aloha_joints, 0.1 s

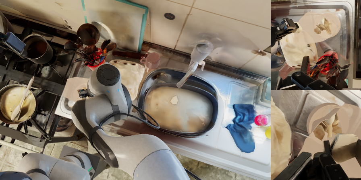R joints 19 1 32 -127 18 138 8, 331 231 391, -5 29 -96, -51 82 27, 35. L joints 0 -18 28 -95 -2 68 26, 332 434 694, -10 -23 -97, 0 97 -24, 88. Camera 186 -1 1368, 22 7 -97, 30 -95 0
[0.007, -0.319, 0.490, -1.653, -0.030, 1.186, 0.461, 1.00, 0.334, 0.017, 0.561, -2.221, 0.312, 2.414, 0.138, 0.39]

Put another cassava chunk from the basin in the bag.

[0.007, -0.319, 0.490, -1.653, -0.030, 1.186, 0.461, 1.00, 0.376, 0.187, 0.556, -2.098, 0.193, 2.461, 0.255, 0.00]
